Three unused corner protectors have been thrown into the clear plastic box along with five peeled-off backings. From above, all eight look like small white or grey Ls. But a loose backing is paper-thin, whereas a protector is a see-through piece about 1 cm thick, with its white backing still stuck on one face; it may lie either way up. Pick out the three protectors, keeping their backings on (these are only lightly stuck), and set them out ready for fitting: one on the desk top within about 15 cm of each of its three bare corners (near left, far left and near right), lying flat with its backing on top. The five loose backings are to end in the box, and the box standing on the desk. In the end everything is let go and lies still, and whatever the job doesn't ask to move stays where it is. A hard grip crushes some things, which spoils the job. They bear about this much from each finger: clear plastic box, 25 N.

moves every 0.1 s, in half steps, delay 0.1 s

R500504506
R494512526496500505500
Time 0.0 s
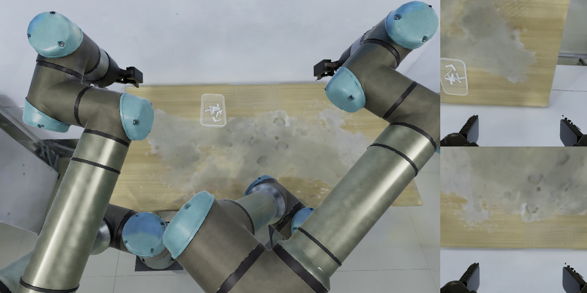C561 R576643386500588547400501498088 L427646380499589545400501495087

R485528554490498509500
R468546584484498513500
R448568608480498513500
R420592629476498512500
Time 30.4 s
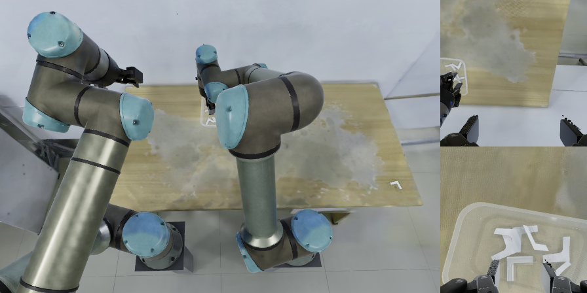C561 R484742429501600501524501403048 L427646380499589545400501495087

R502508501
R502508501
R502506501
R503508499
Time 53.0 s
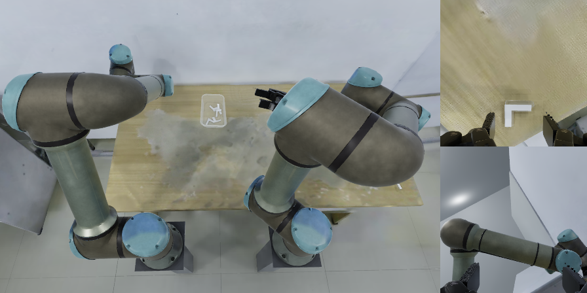C561 R520655378403478509496550586087 L395740443480597516442501418055

L501478503
L501488503
L501496503
L501496503
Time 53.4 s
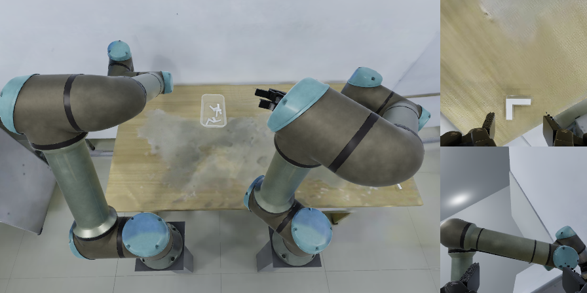C561 R520655378403478509496550586087 L395737443480597516442501418055

L502496501
L500496500
L500496500
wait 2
R509490510505500493500
R529466531517498483500
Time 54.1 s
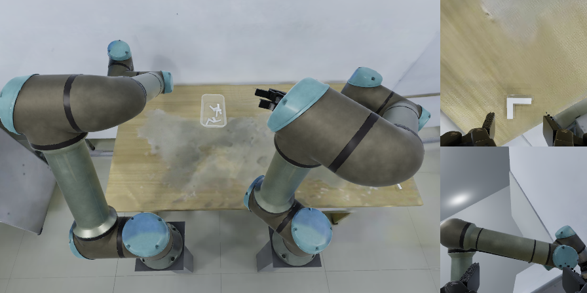C561 R520655378403478509497550587087 L395737443480596517442502419055

R543442549528496474500
R537444543527496476500
R517470522513498488500
R505492504
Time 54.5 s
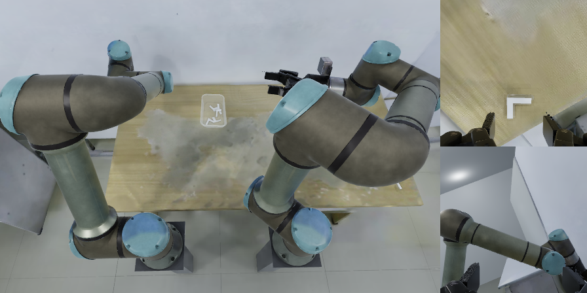C561 R526647385401490505501538593087 L395736443480596517442502419055

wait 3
L510500502500504500500
L538500507496516500500
L582498511492534499500
L626496514487552499500
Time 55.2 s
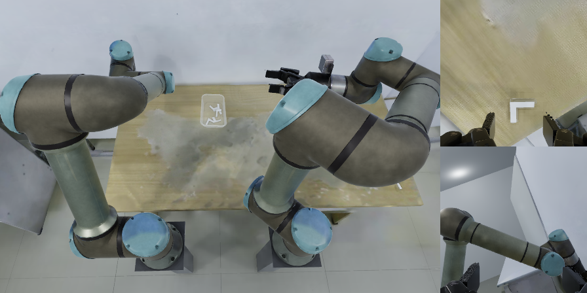C561 R527646386401490505501537593087 L399737443480597516437500422055

L657494512486568497500
L684494503484578498500
L699490492482586497500
L708488480482590497500
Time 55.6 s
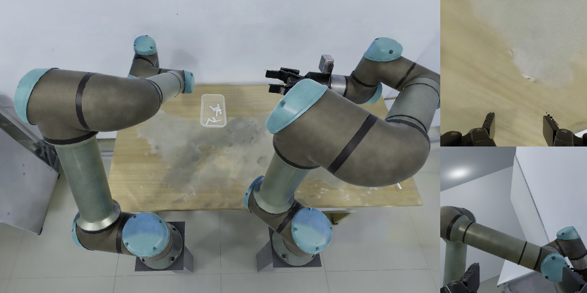C561 R527646386401490505501537593087 L428736444488598513410495456055

L707488467482592497500
L697488454484590496500
L683488447486584497500
L660488446487576495500
